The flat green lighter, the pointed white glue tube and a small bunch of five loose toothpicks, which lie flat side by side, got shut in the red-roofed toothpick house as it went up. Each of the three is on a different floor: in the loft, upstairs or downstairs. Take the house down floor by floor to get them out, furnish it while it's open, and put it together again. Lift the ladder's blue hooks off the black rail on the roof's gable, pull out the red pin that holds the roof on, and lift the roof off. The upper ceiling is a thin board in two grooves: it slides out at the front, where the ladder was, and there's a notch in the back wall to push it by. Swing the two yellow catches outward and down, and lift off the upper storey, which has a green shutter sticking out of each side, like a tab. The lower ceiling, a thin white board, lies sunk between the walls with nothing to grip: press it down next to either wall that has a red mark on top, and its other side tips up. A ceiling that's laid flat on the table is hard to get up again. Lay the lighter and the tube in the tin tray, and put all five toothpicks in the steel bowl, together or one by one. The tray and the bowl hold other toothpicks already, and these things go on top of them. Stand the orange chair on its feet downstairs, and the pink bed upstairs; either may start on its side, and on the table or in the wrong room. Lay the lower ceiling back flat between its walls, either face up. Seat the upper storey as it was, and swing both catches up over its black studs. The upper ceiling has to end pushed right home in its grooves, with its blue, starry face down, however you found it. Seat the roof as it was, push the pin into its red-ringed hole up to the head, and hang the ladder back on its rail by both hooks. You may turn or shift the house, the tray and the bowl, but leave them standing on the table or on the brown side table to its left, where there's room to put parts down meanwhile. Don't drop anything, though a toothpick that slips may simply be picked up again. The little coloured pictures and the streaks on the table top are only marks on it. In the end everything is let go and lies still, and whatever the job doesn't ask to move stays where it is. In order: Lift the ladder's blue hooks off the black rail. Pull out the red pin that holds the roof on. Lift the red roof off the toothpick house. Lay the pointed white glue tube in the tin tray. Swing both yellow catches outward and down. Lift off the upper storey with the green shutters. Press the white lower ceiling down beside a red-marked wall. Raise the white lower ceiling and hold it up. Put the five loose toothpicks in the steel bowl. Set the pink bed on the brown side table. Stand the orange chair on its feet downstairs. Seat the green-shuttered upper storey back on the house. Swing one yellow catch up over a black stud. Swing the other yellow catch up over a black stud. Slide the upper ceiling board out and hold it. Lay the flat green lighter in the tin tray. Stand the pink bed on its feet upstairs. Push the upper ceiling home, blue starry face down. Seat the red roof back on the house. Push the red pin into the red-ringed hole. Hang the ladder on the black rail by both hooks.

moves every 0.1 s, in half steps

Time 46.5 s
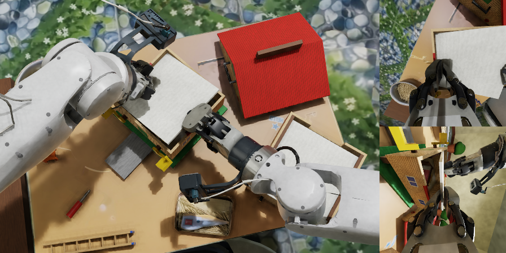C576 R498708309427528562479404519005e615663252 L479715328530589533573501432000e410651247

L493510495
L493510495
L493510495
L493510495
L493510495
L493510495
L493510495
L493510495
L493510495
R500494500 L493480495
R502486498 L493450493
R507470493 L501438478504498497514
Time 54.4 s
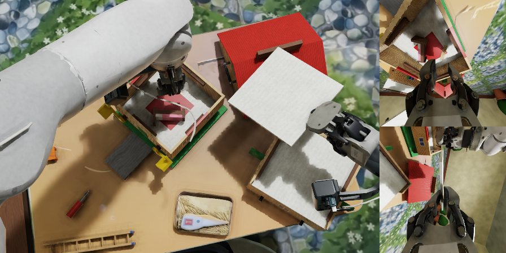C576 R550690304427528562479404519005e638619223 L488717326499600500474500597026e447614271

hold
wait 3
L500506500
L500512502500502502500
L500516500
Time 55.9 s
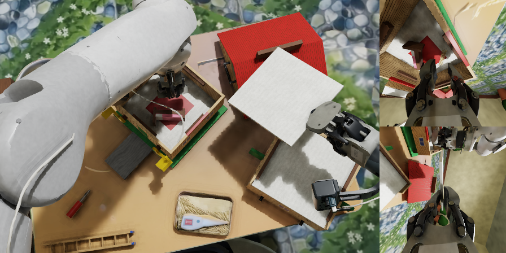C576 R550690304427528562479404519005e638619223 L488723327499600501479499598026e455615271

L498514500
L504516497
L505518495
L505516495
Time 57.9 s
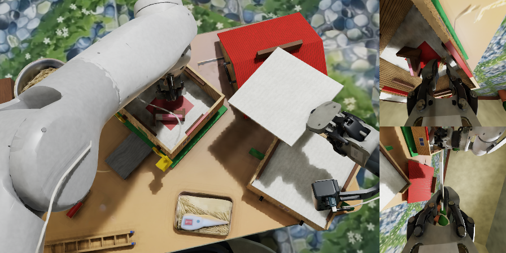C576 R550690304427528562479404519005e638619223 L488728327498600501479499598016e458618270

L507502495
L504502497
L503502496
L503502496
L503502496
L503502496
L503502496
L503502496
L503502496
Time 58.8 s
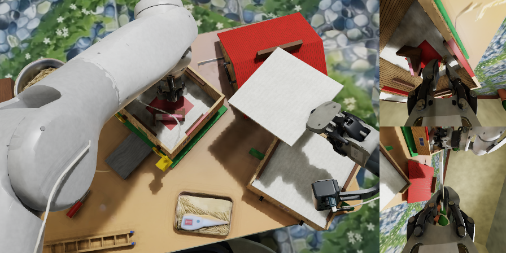C576 R550690304427528562479404519005e638619223 L488728326499600501479499598014e458617270

L502502498498500500494
L502502498498500500494
hold
hold
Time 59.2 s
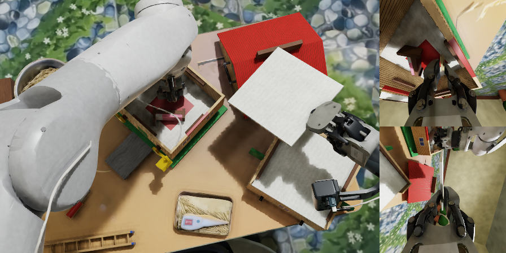C576 R550690304427528562479404519005e638619223 L488728326499600500479500598008e458618270

hold
hold
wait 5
L500502500500500500491
L500502500500500500491
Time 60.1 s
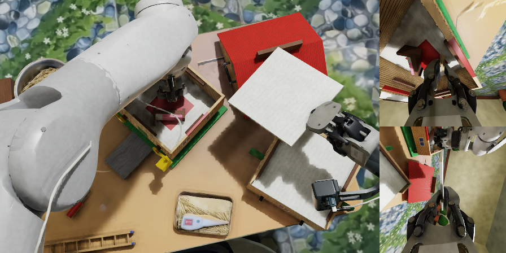C576 R550690304427528562479404519005e638619223 L488728326499600500478500598008e458618270

L500502498500500500493
L500500498500500500493
L500500500500500500493
L500492500
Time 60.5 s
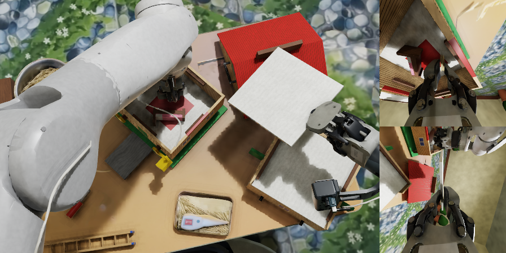C576 R550690304427528562479404519005e638619223 L489728326499600500479500598007e458617270

L500484500
L500460502
L497442506
L499426506
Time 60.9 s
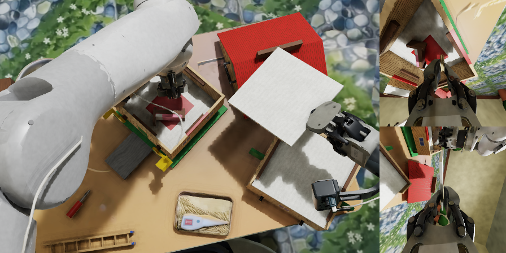C576 R550690304427528562479404519005e638619223 L489722325499600500479500598007e457612270

L497418506
L497444506
L497478506
hold
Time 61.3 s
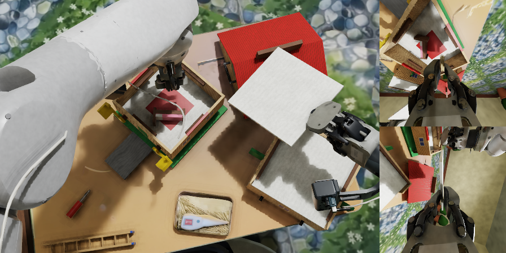C576 R550690304427528562479404519005e638619223 L489712326499600500479500598007e455603270

hold
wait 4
L450488495499476494493
L399480487496452487493
L366484490497444492493
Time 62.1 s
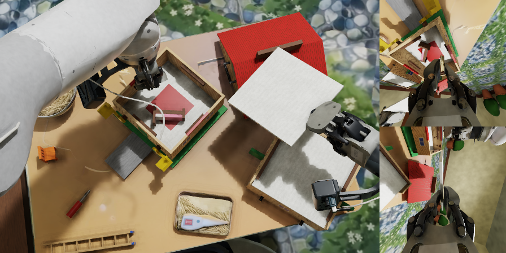C576 R550690304427528562479404519005e638619223 L476710325505600499458503591007e445599269

L370500491497446496493
L375516496498448500493
L375526500499448506493
L377536500497448508493
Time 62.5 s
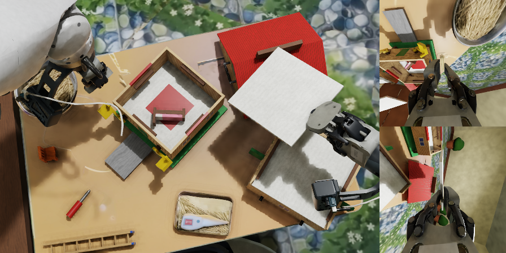C576 R550690304427528562479404519005e638619223 L451713324505600500427503568007e430598267

L375540500497450508493
L372540505499448508493
L372538505499448508493
L421524502499470506493e467532492
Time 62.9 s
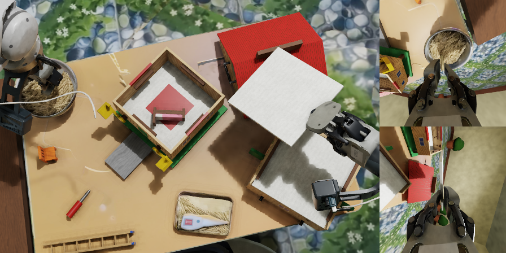C576 R550690304427528562479404519005e638619223 L428720325500600499408500539007e422604266

L472510500499492504493e482514496
L506502503
hold
hold
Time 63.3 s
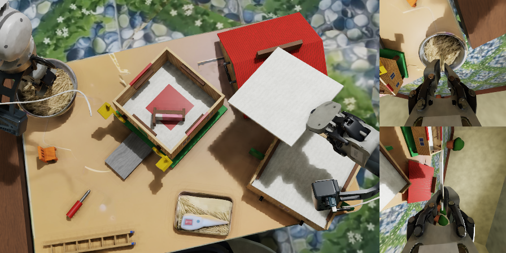C576 R550690304427528562479404519005e638619223 L426720325499600499407499537007e420607265

hold
L502520502
L501542504
L504540501
L502526500
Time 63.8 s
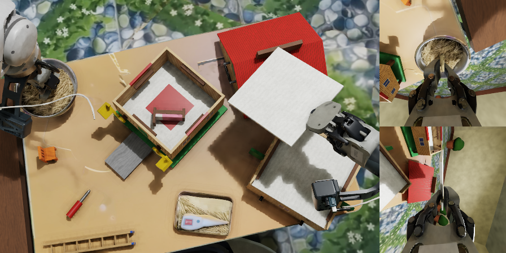C576 R550690304427528562479404519005e638619223 L426726325499600499407499537007e422611266

L502512502
L502508500
L502504500500500498514
L502502500500500498513
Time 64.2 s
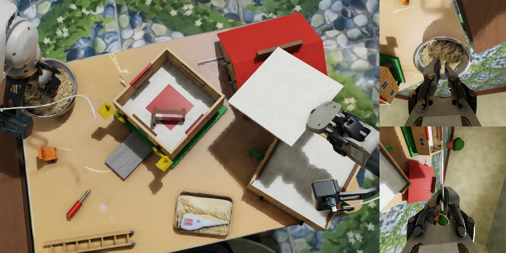C576 R550690304427528562479404519005e638619223 L426728326499600499407499537013e422613266

L502500502502500500510
hold
hold
hold
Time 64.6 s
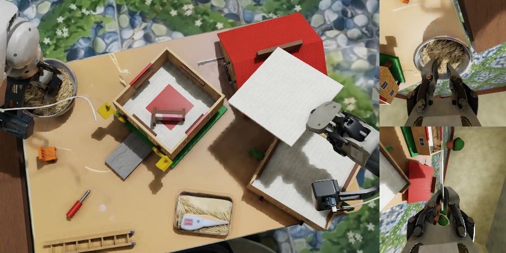C576 R550690304427528562479404519005e638619223 L426728326499600500407499537019e422612266

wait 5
L508466497498498500500
L517434496496494499500
L559422494490482501524
L599428485481472504524
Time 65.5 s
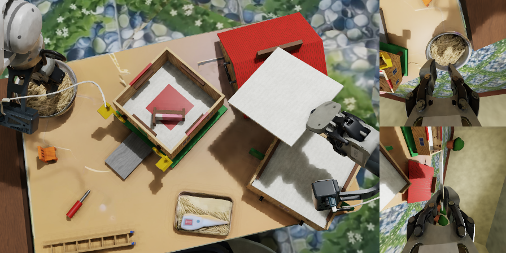C576 R550690304427528562479404519005e638619223 L433716323498600493404500527033e424605266

L625436482479470503535
L623440486479470503522
L621460486484476502525
L623478488488480500514
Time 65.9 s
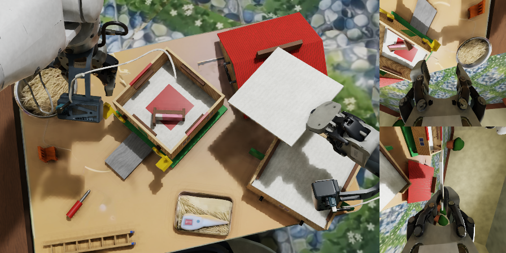C576 R550690304427528562479404519005e638619223 L457706319498598478400499506069e436603269

L623508482494490499508
L625530482
L628544477
L628550477
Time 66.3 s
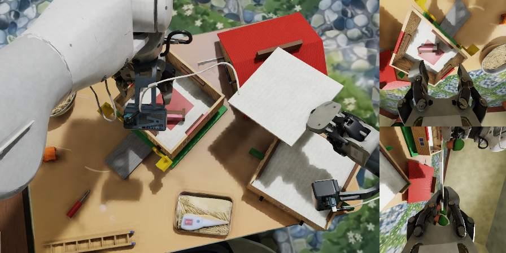C576 R550690304427528562479404519005e638619223 L481712316499597477400499503073e448608271

L579532484
L529512494
L501500504
hold
